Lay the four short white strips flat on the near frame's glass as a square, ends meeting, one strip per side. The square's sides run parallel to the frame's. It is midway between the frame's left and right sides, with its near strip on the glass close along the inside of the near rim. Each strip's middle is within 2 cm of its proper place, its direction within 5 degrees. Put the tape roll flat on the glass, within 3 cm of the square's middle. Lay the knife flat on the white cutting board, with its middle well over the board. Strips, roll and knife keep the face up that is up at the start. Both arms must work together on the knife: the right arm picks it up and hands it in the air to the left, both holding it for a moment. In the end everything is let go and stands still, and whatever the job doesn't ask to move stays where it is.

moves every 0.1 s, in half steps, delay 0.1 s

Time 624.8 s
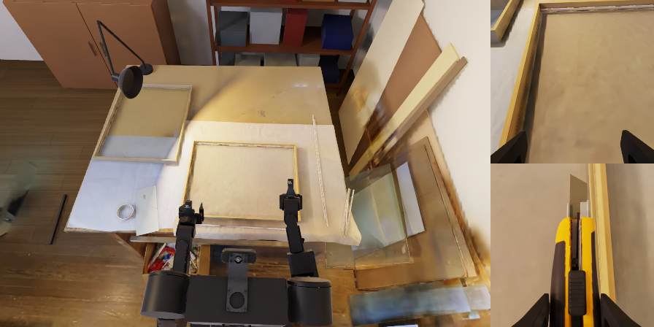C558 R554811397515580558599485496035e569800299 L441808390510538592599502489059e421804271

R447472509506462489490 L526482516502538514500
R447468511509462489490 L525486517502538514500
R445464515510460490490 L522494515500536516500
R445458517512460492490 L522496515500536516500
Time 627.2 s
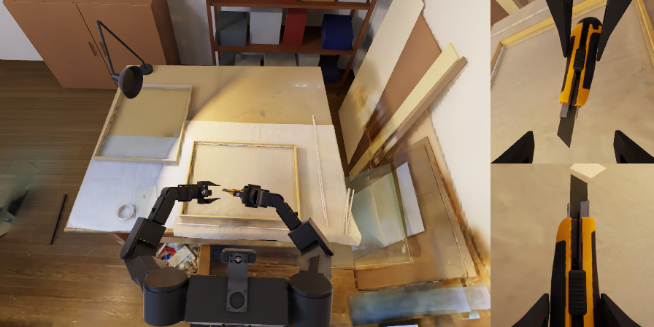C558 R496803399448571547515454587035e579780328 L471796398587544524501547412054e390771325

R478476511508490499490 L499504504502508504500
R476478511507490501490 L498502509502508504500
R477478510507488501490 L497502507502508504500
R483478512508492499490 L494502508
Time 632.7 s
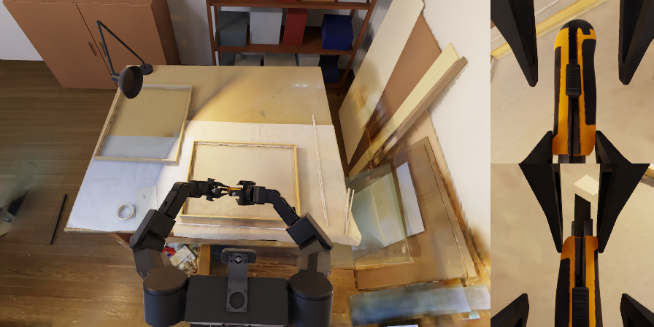C558 R491797399443570544506451587064e578777332 L481800402587545519493550414028e397770333

R576470479498514499500 L443500508
R577488477493524497500 L430500508
R574510472488528496500 L424504508499492504490
R576516476488528496500 L425504507498486506490
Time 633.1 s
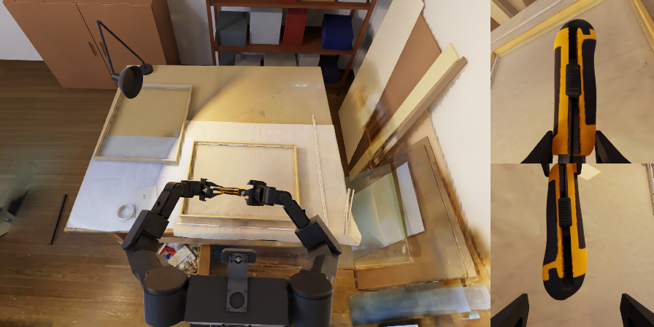C558 R503791395450572548515453587064e586776328 L471799402588544519493550413028e391767330

R579514479487530497500 L433508500493476502490
R582514481488530496500 L435510494490466500490
R579514479490528497500 L440516482491466498490
R579516479487530497500 L442510479493466497490
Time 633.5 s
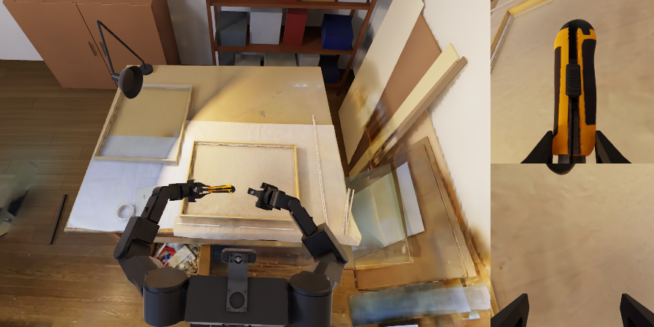C558 R517793393462577551532459586064e591779320 L457802403582548532510544411028e385769322

R580516480486530499500 L441502484493464497490
R578514480487528500500 L440502485494464498490
R582514478487528497500e547486461 L440504485495466496490
R582514478487528497500e550478463 L440506482494466495490
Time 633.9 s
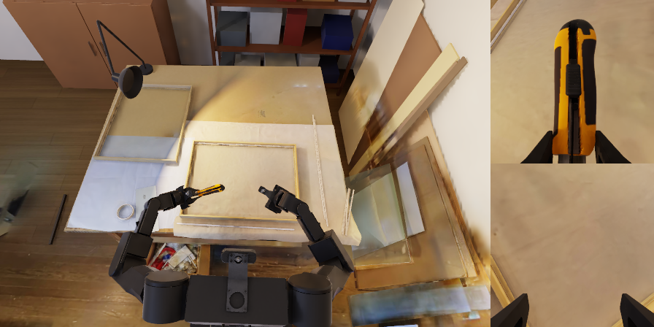C558 R531795390473582550550467580064e596780313 L445805400572549549534537414028e381774308

R584514478488528496500 L438506481493466497490
R575520473486528499500 L440506482495466496490
R573520474484528500500e542478464 L440502485497464495490
R579514479486528502500e551464469 L441504484495464493490
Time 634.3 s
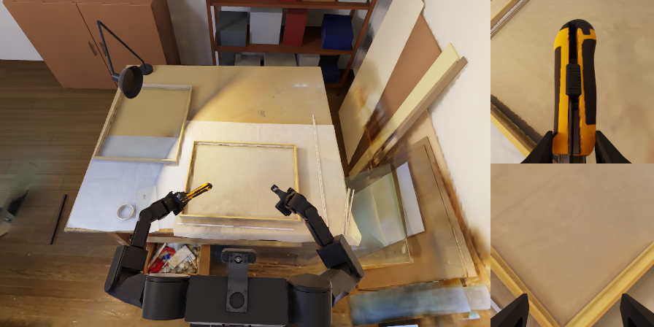C558 R545797387483587547566475571064e604777307 L432807398558551564557531424028e379777296

R587512478487526497500 L443504482495466493490
R579512479487526500500 L444504483495466491490
R576518476486528502500 L446506485495466491490
R581518476484528500500e547456471 L447506483496464492490
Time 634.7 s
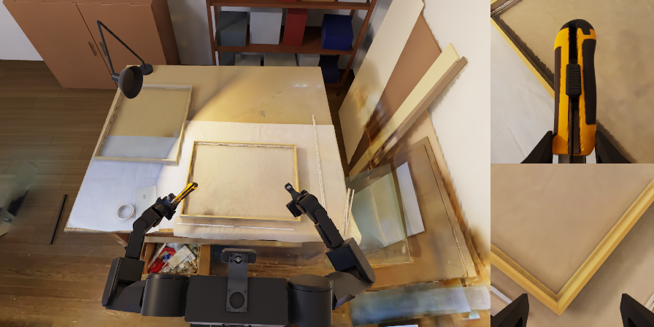C558 R559798384490590542578481560064e611771302 L417810395541553574576524440028e379780285

R584516478485528503500e553444473 L453508482497464487490
R596518477484528497500 L454508481497466487490
R585514484486530502500 L449508484499464489490
R581516483486528504500e533460475 L447506486499464489490
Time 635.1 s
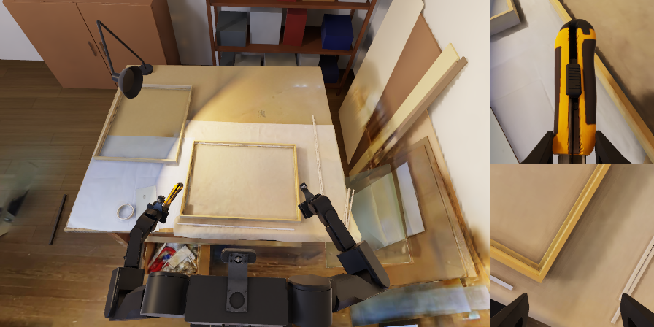C558 R573800381494593536589489545064e618764297 L405812392524554581591518462028e382783277

R586522476483528505500e538448474 L450508483500464487490
R603518475484530497500 L450508483500464487490
R589516479487530503500 L448510481500464487490
R582518478487530507500 L447510483502464488490
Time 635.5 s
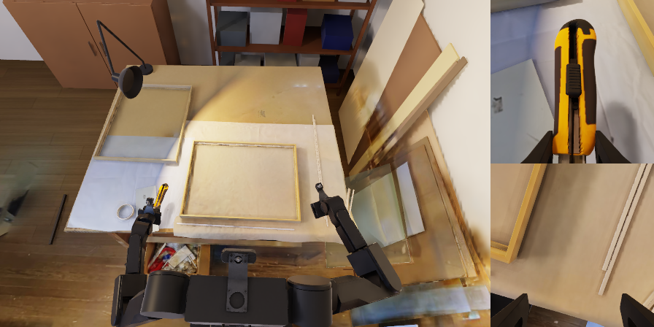C558 R587801378495596529596496528064e623757293 L392814389505554584599511487028e387787271

R588520476483534502470e525456484 L447512483502464488490
R596516477481536495470e526448493 L447514483500464487490
R596514477479532491483 L454528484500468490490
R582508487483536499500 L457538486501474493490
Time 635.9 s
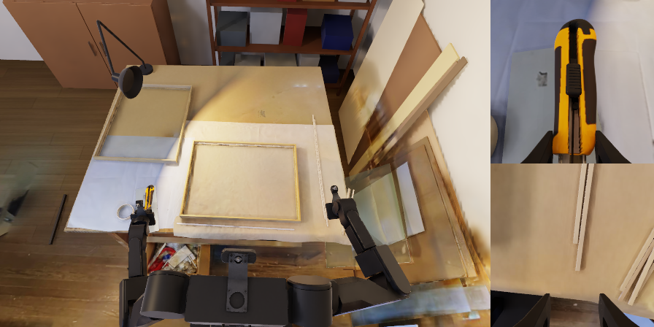C558 R601805374499598519600500507033e627751291 L381816387488553584599503512028e393791269

R582508484483536499500 L476562488498486493490
R584506485484536500500e513460506 L488576493498494496490
R559498494492524501500e517454508 L495558493
R568498488489520494500 L502542494494498498490
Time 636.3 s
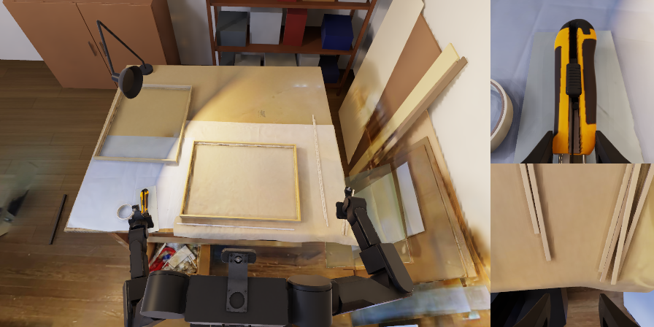C558 R612807371498600508599503485034e628748291 L376825385482552583598500521028e396793268

R555508485487524500500 L506524502
R551514487487526500500 L509520505
R531508494493514499500e506474512 L510518503
R511514499e506474512 L512510504
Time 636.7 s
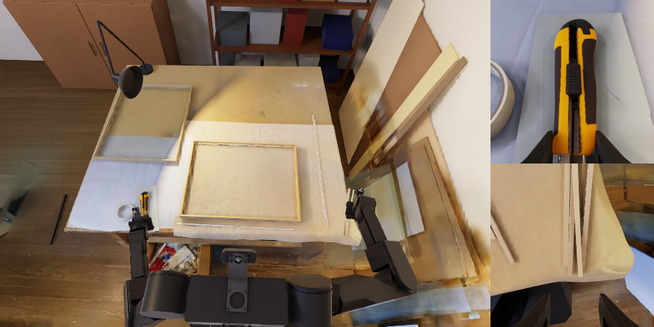C558 R622808370500600502596501471034e629744292 L375828384482554582598500522028e396793268

R516518493 L512508504
R523516490 L511508506
R520516491 L511508506
R516518490 L510506503
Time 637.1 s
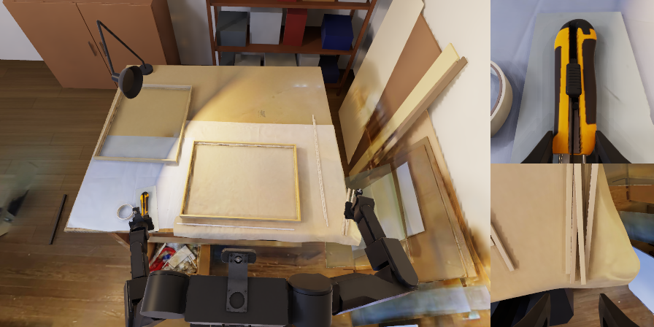C558 R622811370500600502596500471034e629742295 L375829385482553583598500521028e396794269

R512520489e503484505 L506506499
R512522489e504482508 L504504498
R519514489495502496500 L503504500
R525498497500506497500 L503504500
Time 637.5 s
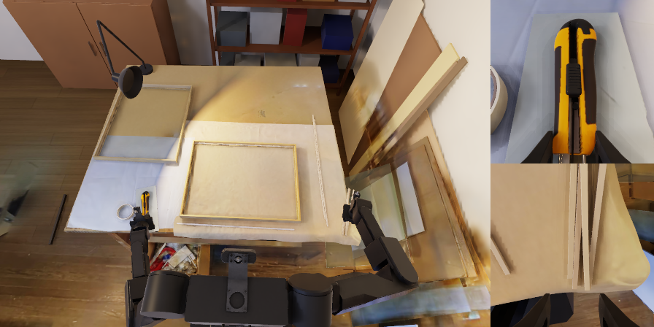C558 R621816369499600500596501472034e629742296 L376829385482553583598500521028e397794269

R521494496 L503504500
R515494497 L503504500
R515494497 L501504498
R515494497 L501504498
R515494497 L501504498
R513494497 L501504498
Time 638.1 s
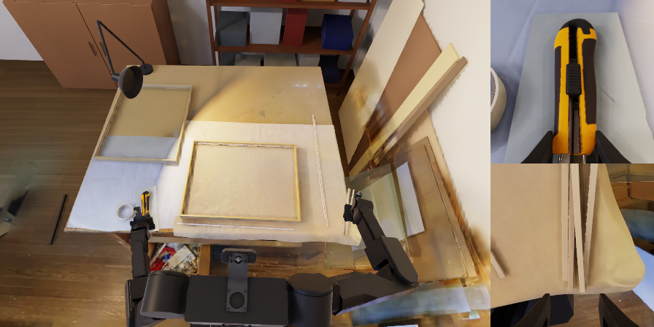C558 R622816369500600500596500470034e629741296 L376829385482553583598500521028e397794269

R508496499
hold
hold
hold
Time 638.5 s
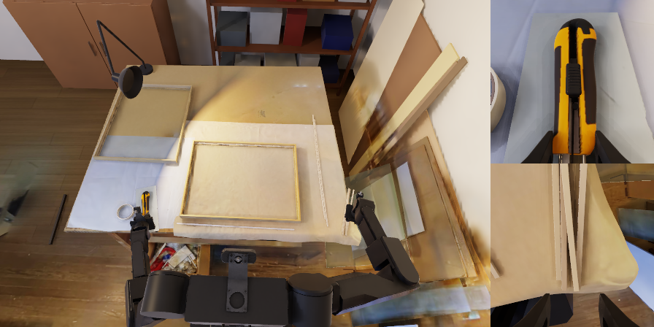C558 R624815369500600500595500470034e629741296 L376829385482553583598500521028e397794269

hold
L501502498500500500522
L501502498500500500522
L501502498500500500520
L496498499
L496496499
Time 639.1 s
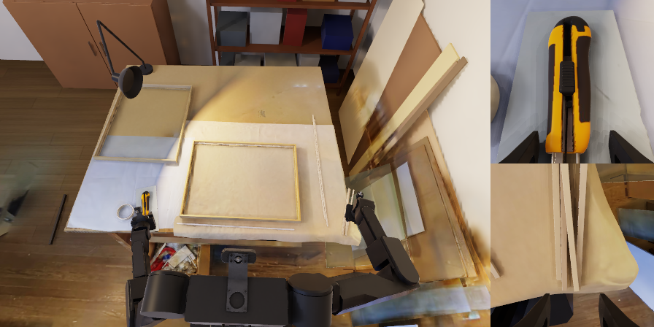C558 R624815369500600500595500470034e629741296 L377829385483553583598500520048e397794269

L496496499
L496496499
L498478493
L498462486
L492438478502500501491
L481416472503500500491
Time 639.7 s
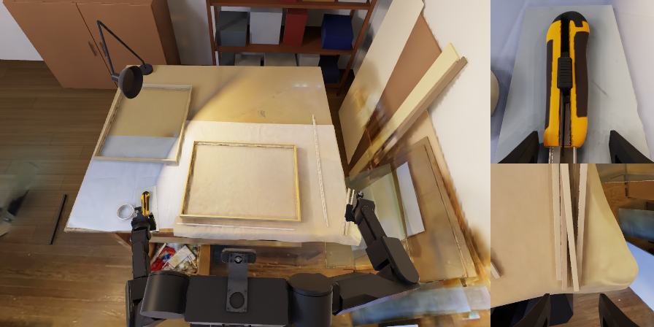C558 R624815369500600500595500470034e629741296 L378829383484557581598500520047e397794268

L477422487507498503495
Re503484505 L453434498498498506500
Re502482507 L436454500483500499500
R506508499498494496491 L413450507483498499500
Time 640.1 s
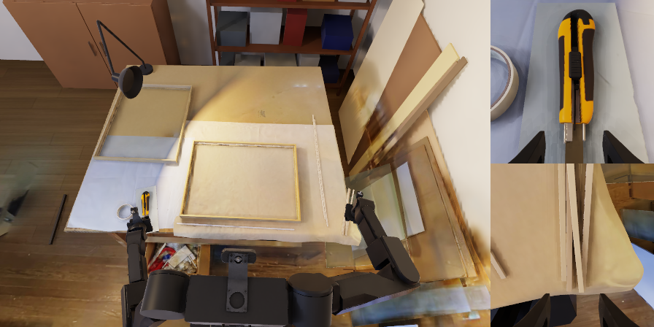C558 R623815370499600501595501469034e629740296 L376823378485564576598498521039e394792265

R502518504498492499491 L400450512486496502500
R495534506499492502494 L410464510483496499500
R493544512500490500500 L412474504480496499500
R484544510499492502500 L417472508484498497500
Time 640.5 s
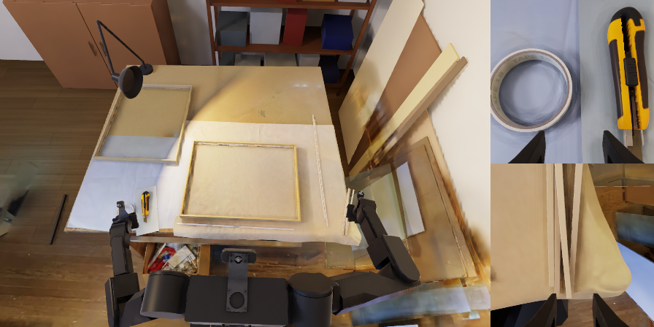C558 R626817370501600501597499474025e629740297 L361820378487576564598499521039e384784271

R486538504 L427470508487498500500
R490528502 L437474505490496500500
R493522499 L465480508
R488522498 L471482507497500500500
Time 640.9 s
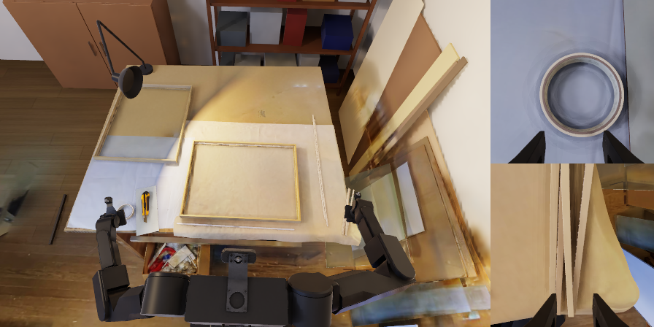C558 R625822371501600501597499475025e628742299 L350818378487582555597499523039e377778276

R487524500e496500515 L472482506494500501500
R486524499e496500515 L465476508
R486518499 L468472511500500503500
R489512507 L474478507497500500500
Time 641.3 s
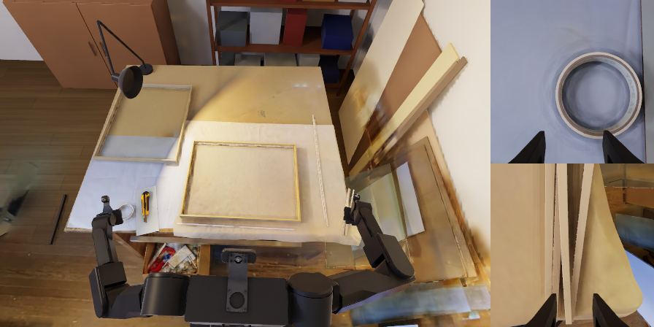C558 R626825370502600499597498476025e627742300 L346818378488585551597500523039e375776278

R487512507 L475478508
R485514506 L474474510499500502500
R485514506 L475476508
R486512504 L480476509
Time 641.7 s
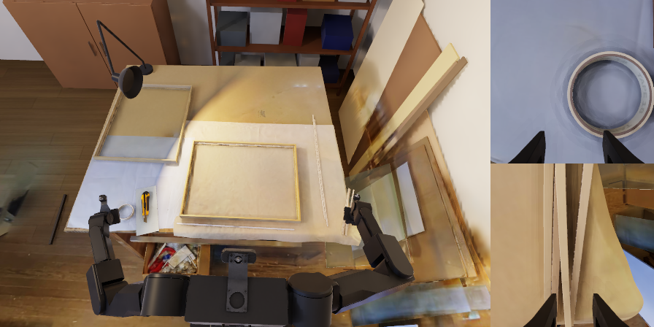C558 R626826371502600500597498475025e627743301 L344818378489587548597500524039e374774280

R486510502 L487478507
R486508502 L491478508
R486508502 L491478508
R486506504 L491478508
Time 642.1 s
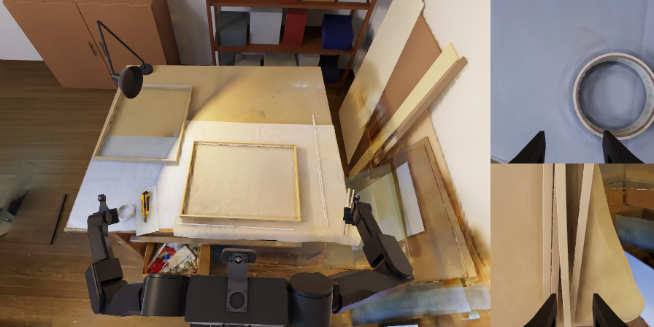C558 R625827371502600500597498476025e627743301 L343818378488587547597500524039e373773281

R491502505 L492478507
R495500503 L492480507
L498486506
L501490506
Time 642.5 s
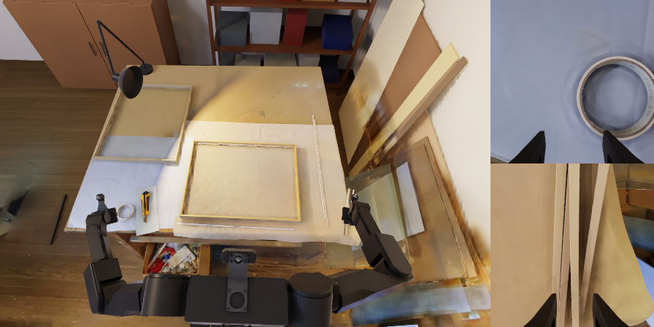C558 R624827371501600500597499476025e626744302 L342816378488587548597500524039e372772281

L500494503
L499496502
L499496502
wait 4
R500502500500500500490
R500504500500500500490
R498506499500500500495
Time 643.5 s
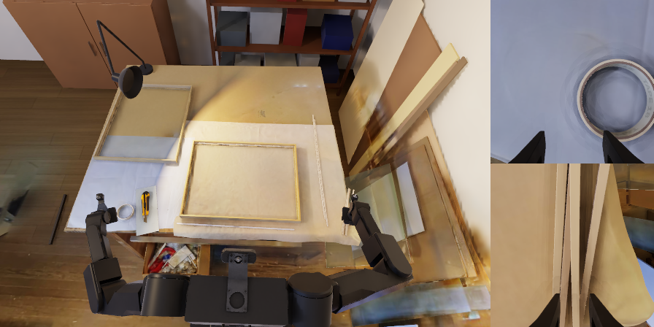C558 R624827371501600500597499476017e626744302 L341816379488587548597500524039e372772281

R498510499
R497512497
R497514497
R498516496
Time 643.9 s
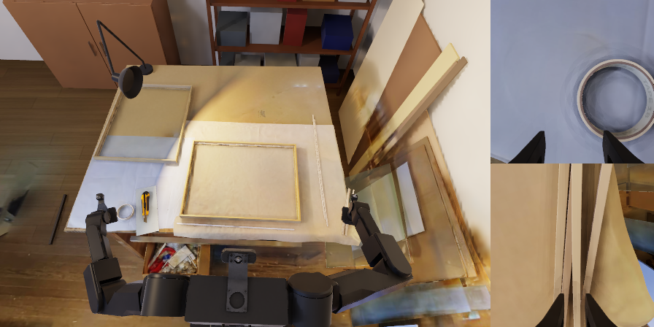C558 R624828372501600501597500476014e626744302 L341816379488587548597500524039e372772281

R501516496
R502518494
R501518493
R502518491
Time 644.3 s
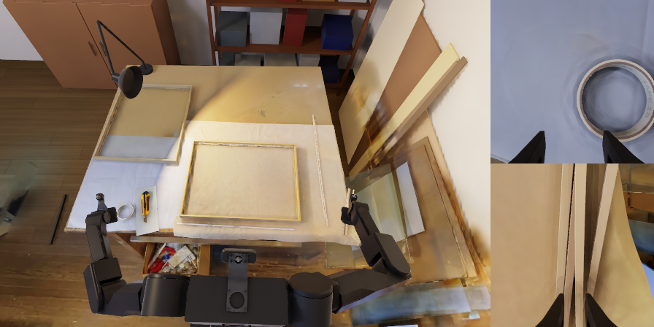C558 R623829372500600501597500476014e626745302 L341816379488587548597500524039e372772281

R501516493
R503514493
R501512493
R501510493
